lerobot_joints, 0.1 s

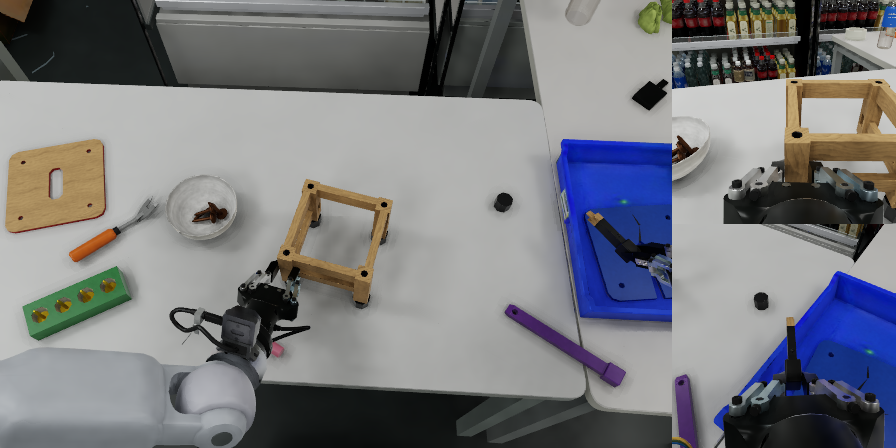R joints 14 9 -62 83 59 -27 -38, 553 -423 107, 50 40 -77, 61 -79 -1, 18. L joints -14 -40 91 -121 -87 -15 -61, 508 115 78, 85 -18 -49, -21 -98 0, 24. Camera 167 14 896, 45 3 -89, 7 -100 0
{"right_j1.pos": 13.7, "right_j2.pos": 8.5, "right_j3.pos": -62.0, "right_j4.pos": 83.0, "right_j5.pos": 59.0, "right_j6.pos": -26.8, "right_j7.pos": -37.9, "right_grip.pos": 20, "left_j1.pos": -14.3, "left_j2.pos": -40.4, "left_j3.pos": 91.2, "left_j4.pos": -121.3, "left_j5.pos": -87.2, "left_j6.pos": -14.7, "left_j7.pos": -60.9, "left_grip.pos": 27}

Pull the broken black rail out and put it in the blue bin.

{"right_j1.pos": 13.2, "right_j2.pos": 6.6, "right_j3.pos": -62.0, "right_j4.pos": 81.7, "right_j5.pos": 60.8, "right_j6.pos": -26.8, "right_j7.pos": -36.6, "right_grip.pos": 0, "left_j1.pos": -14.3, "left_j2.pos": -40.4, "left_j3.pos": 91.2, "left_j4.pos": -121.3, "left_j5.pos": -87.2, "left_j6.pos": -14.7, "left_j7.pos": -60.9, "left_grip.pos": 0}
